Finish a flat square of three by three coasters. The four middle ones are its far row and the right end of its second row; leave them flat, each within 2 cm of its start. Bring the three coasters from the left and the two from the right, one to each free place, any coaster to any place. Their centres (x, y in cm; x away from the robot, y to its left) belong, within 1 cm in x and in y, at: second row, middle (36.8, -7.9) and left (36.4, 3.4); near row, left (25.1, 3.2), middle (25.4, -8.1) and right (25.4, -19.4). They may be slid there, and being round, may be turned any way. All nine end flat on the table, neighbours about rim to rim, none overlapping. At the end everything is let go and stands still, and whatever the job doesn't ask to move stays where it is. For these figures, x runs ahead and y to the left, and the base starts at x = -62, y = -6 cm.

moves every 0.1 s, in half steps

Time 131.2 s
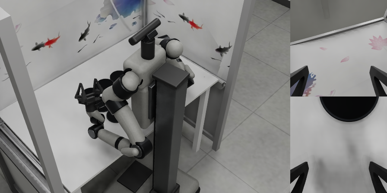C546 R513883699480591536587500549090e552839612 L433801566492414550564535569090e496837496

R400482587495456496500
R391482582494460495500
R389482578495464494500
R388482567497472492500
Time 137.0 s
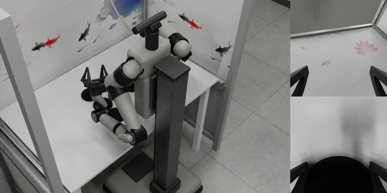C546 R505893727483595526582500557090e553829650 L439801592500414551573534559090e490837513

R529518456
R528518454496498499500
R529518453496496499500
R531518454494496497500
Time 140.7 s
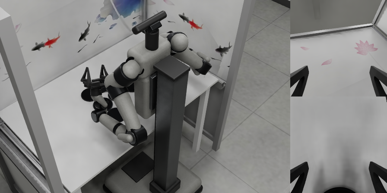C546 R510877717460575553575493566090e576831625 L439801592500414551573534559090e490837513

R438462529544494529500
R444456520544492529500
R445444508544490529500
R448436499544490529500
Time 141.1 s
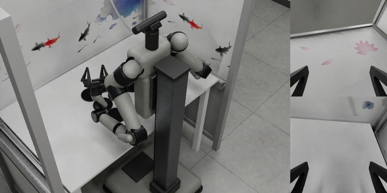C546 R499865722444543571574486566090e576833620 L439801592500414551573534559090e490837513

R448428485544488529500
R449422475544486529500
R457418461543486531500e487516459
R461416451541486529500e487516459
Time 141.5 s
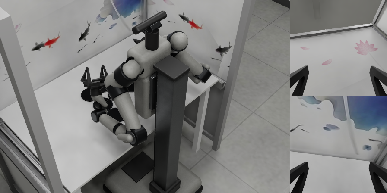C546 R489847717433506574571480567090e575836614 L439801592500414551573534559090e490837513

R468416435540484531500
R471414427543482531500
R479416415543482531500
R484420408540482531500
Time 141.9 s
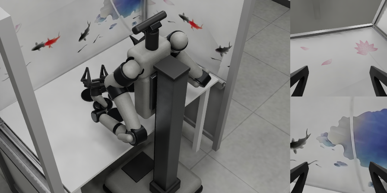C546 R485829702428468561569475568090e574837607 L439801592500414551573534559090e490837513

R493422398540480531500
R500424391540480531500
R509432383540480531500
R514436377538478532500
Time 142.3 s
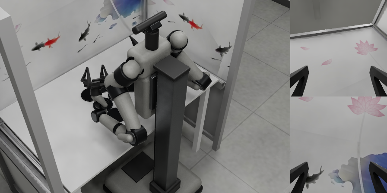C546 R486813679432437537565471570090e574837602 L439801592500414551573534559090e490837513

R524442372538478532500
R530448370538478532500
R530464387533482527500
R527474404527484521500
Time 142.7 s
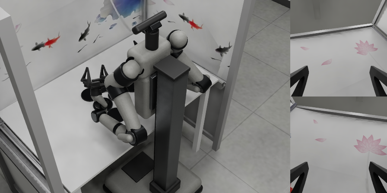C546 R493803656445417511562468571090e573837598 L439801592500414551573534559090e490837513

R521484431520488514500
R514490446514490511500
R505496472507496504500
R497500489
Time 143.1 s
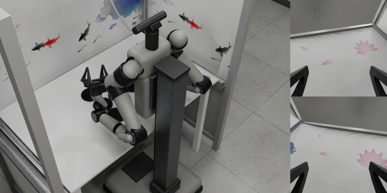C546 R496800648452413502561467572090e573837596 L439801592500414551573534559090e490837513

R494502494
R493502496
R493502496
R493502496
R496502499
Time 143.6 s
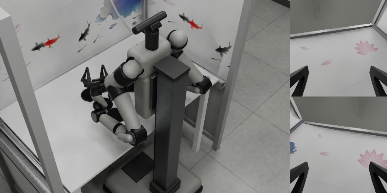C546 R496801647451413501561466572090e574837596 L439801592500414551573534559090e490837513

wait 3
B498496494
B494493488
B491490484
B489489481
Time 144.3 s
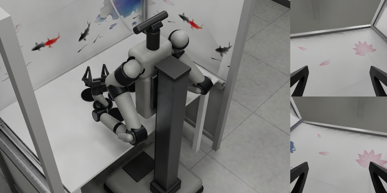C546 R499801647451413502562466570090e575837595 L441801593501414551574534557090e490837514

B487489481
B487489481
B487489481
B487488481
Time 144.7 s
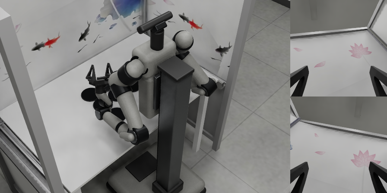C546 R506801647451413504565466568090e580837592 L446801596503414551577534554090e492837514

B487488481
B487488481
B487489481
B487489481
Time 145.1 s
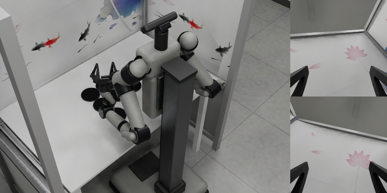C546 R513801647451413506568466565090e585837588 L451801598505414551579534551090e494837515

B487489481
B487489480
B487488480
B487488480
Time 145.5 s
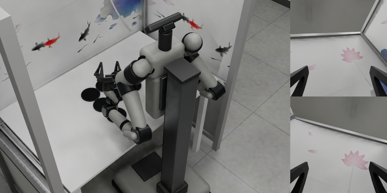C546 R521801647451413508571466562090e590837585 L457801600507414550581534548090e496837515

B487488481
B487489481
B487489481
B487489481
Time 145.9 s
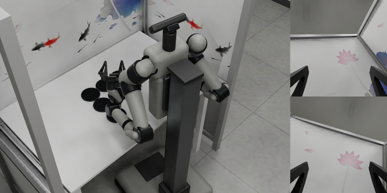C546 R528801646452413510573466559090e595837581 L462801602509414550583534544090e498837516

B487489481
B487488481
B487488481
B488488481
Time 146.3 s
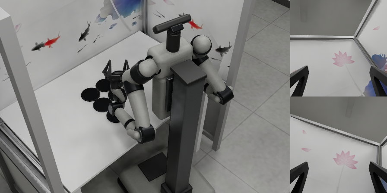C546 R535801645452413512575466556090e599837578 L467801604511414550584534541090e500837516

B488488481
B488489481
B487489481
B487489481
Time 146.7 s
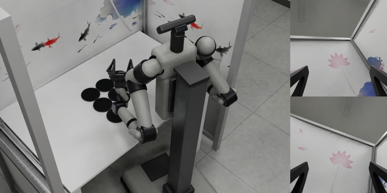C546 R542801643453413514578466553090e603837574 L473801605513414549586534538090e501837516

B487488481
B487488481
B487488480
B487488481
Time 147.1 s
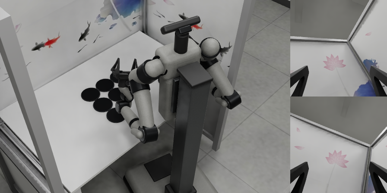C546 R549801642453413515580466550090e608837570 L478801606515414549587534534090e503837516

B487489480
B487489481
B488489481
B488488481
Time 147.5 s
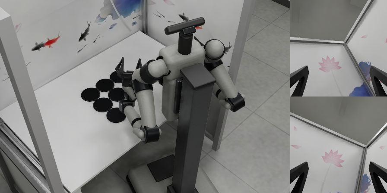C546 R556801640454413517582466547090e611837565 L484801607517414548589534530090e505837516

B488488481
B487488481
B487488481
B487488481
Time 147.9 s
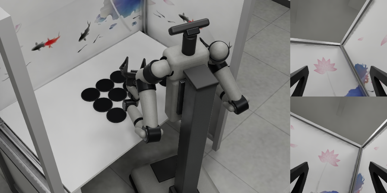C546 R563801637455413519583466543090e615837561 L489801608519414547590534527090e507837516

B487488481
B488489480
B488489481
B488489481
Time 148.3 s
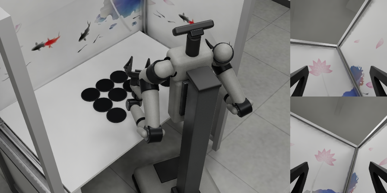C546 R570801635455413521585466540090e619837556 L495801608521414546591534523090e509837516

B488488481
B491491486
B494493492
hold
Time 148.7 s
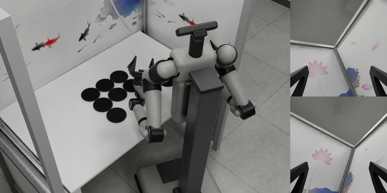C546 R575801633456413522586466537090e621837553 L499801608522414546592534520090e510837516

hold
hold
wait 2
L493492521500504494500
L486486542502508486500
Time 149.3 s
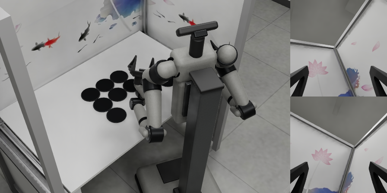C546 R575801633456413522586466537090e622837553 L499800610520413545593532519090e509838518

L484474575501518477500
L485470596500526475500
L502460621496538473500
L518456637491544476500
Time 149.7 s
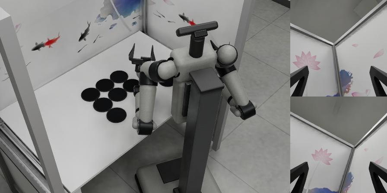C546 R575801633456413522586466537090e622837553 L499794631512411544599513498090e498841532

L547456633484548484500
L564460624480550489500
L589470607477550499500
L601478596475548504500
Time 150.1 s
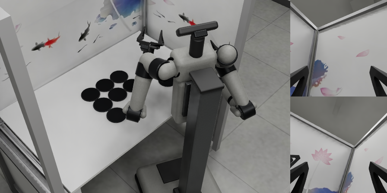C546 R575801633456413522586466537090e622837553 L513788655522417552593502463090e486838551

L609490578473546510500
L613502565472546516500e468474559
L613518548470542522500
L612530537468540525500
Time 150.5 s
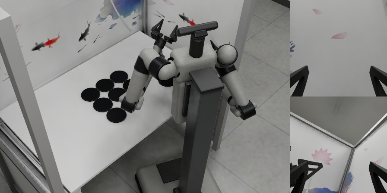C546 R575801633456413522586466537090e622837553 L536790667547432557577500437090e481834562

L605550520467536529500
L598562509468534532500
L581576497467530536500
L571584490467526537500
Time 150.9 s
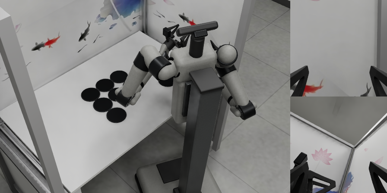C546 R575801633456413522586466537090e622837553 L555803668572460557561498421090e475828566

L549598480466522539500
L537602472468522540500
L512612470467518544500
L501618466467514544500
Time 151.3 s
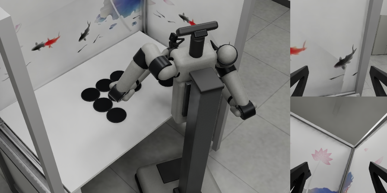C546 R575801633456413522586466537090e622837553 L561825663585496552552494414090e468820567

L478620463467510544500
L464622461468510546500
L442622460469506549500
L427618459469504549500
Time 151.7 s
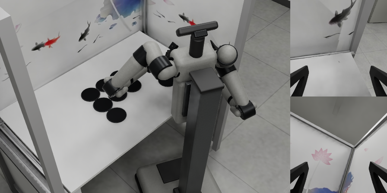C546 R575801633456413522586466537090e622837553 L554849655584533544549490414090e461811566

L407616457469500549500
L396608457469498549500
L378600455471496549500
L370590455472494548500
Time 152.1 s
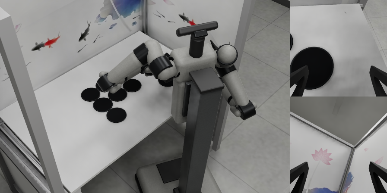C546 R575801633456413522586466537090e622837553 L534869646567566534554489417090e456801564

L357574455474492548500
L353562454474490546500
L349544452477488543500
L346534449479486544500
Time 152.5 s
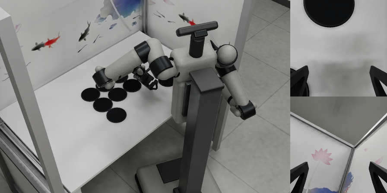C546 R575801633456413522586466537090e622837553 L506880637541588525563492423090e452791561

L364520453484486537500
L385508460486488531500
L415502472491490522500
L435498479494492517500
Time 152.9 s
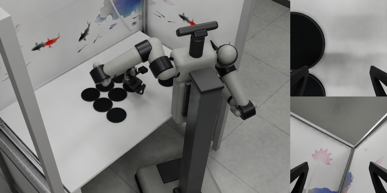C546 R575801633456413522586466537090e622837553 L487882630523595519569498427090e450784558

L464500488497496509500
L483500494
L494500498
L494500498
L494500498
L494500498
L497502497
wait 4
L513500511
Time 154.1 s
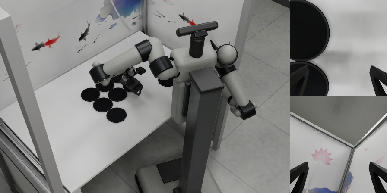C546 R575801633456413522586466537090e622837553 L483882629520596518570499429090e450783558

L529500520500504500500
L556496540503506499500
L572494551503508499500
L591494564503510499500
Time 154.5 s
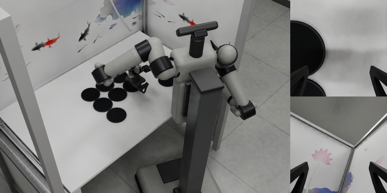C546 R575801633456413522586466537090e622837553 L493883635520597516568498426090e452790565

L602492574504512499500
L613490577503514497500
L616488576503514497500
L612490575503512499500
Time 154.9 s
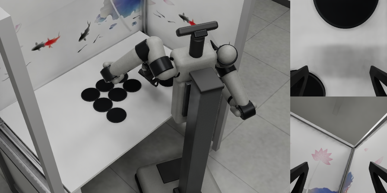C546 R575801633456413522586466537090e622837553 L512882649520597516562500422090e461801580

L617492574503512497500
L612500571501512496500
L605502566501512498500
L585506555501510498500
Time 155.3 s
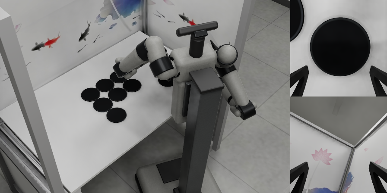C546 R575801633456413522586466537090e622837553 L531883662521597514557500418090e474807594

L573508545501508496500
L551510531501506498500
L535510520
L522502511
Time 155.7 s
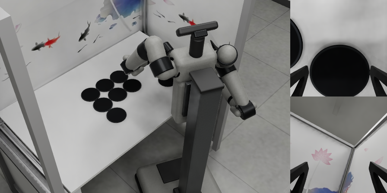C546 R575801633456413522586466537090e622837553 L539886667522597513554500416090e482808601

L511498506
L508496501
L506498500
L506498502
hold
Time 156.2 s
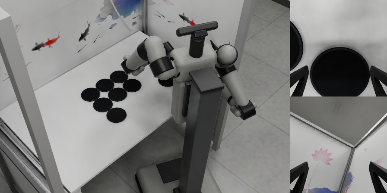C546 R575801633456413522586466537090e622837553 L540886667522597514554499416090e482808601

hold
hold
hold
L514510509503500497500
L525518514
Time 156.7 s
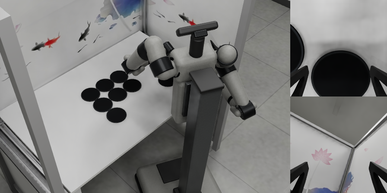C546 R575801633456413522586466537090e622837553 L542886669523596515553500415090e483809602

L523518508501500496500
L515518505
L508520507501500498500
L507518504
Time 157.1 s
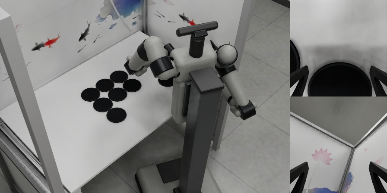C546 R575801633456413522586466537090e622837553 L545890670525596515553500415090e486811602

L504516499
L503516499
L501514498
L499512497
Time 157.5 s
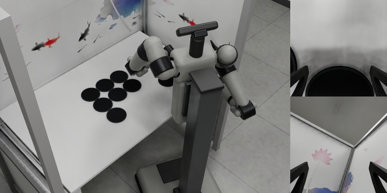C546 R575801633456413522586466537090e622837553 L545892670525596515553500415090e487812602

L501512498
L497512497
L497512497
L496510499
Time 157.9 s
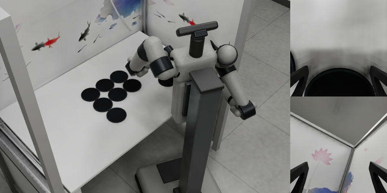C546 R575801633456413522586466537090e622837553 L545893671525595516553500415090e487812602

L493510496
L497508497
L497506495
L497506497
L497506495
L497506495
L497506497
L499504497
L501504496
L499504497
L499504497
L499506497
L499504497
L499506497
L497496497
L497488497
L499488497
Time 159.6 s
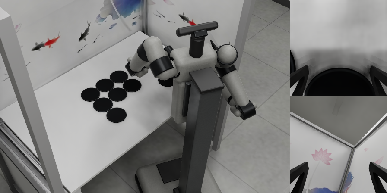C546 R575801633456413522586466537090e622837553 L545893671526595516553500415089e487812602

L498492499
L498494499
L498496499
L497496501
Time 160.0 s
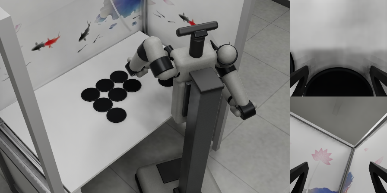C546 R575801633456413522586466537090e622837553 L546892670526595515553499415089e487812602

L497498501
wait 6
L496506499
L495512496
L487514494
L486512491
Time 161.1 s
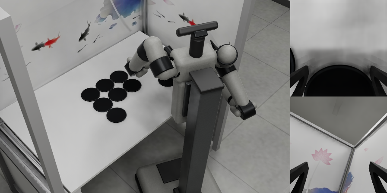C546 R575801633456413522586466537090e622837553 L544893670525595516553500415089e486812602

L478514484499496504500
L477516482496494505500
L468516475496490505500
L463512471494488504500
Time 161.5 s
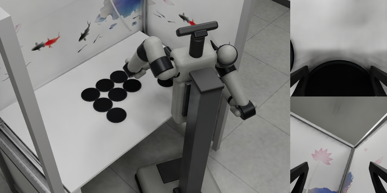C546 R575801633456413522586466537090e622837553 L541893668523596516556500417090e484813599

L455516464495486503500
L459514465497486501500
L457516463497484501500
L459514464497484501500
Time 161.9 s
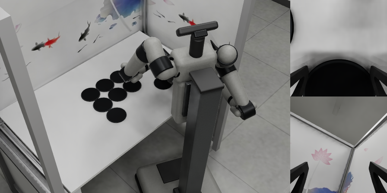C546 R575801633456413523586466537090e622837552 L535893663522596518563500422090e479815593

L460514462496486501500
L460516462497486501500
L461514460497486503500
L461516458495486503500
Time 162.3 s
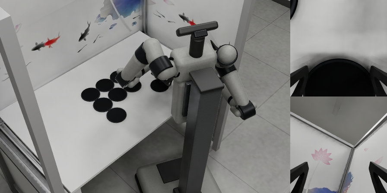C546 R575801633456413523586466537090e622837552 L529893658521596521570500428090e475817586

L461516458495488503500
L461516458496490501500
L462516456495492503500
L462516456495492503500
